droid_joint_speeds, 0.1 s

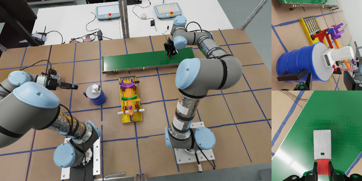R joints 80 -63 88 -117 -89 47, 666 -347 122, -1 0 -100, -82 -57 1, 19. L joints -48 -98 -112 -113 53 85, 411 355 206, -4 -89 -46, -35 -42 84, 56. Camera -36 -11 1019, 42 -3 -91, -11 -99 -2

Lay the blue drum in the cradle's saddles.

[0.00, 0.00, 0.00, 0.00, 0.00, 0.00, 1.00, 0.02, -0.11, -0.05, 0.18, 0.05, 0.99, 0.36]
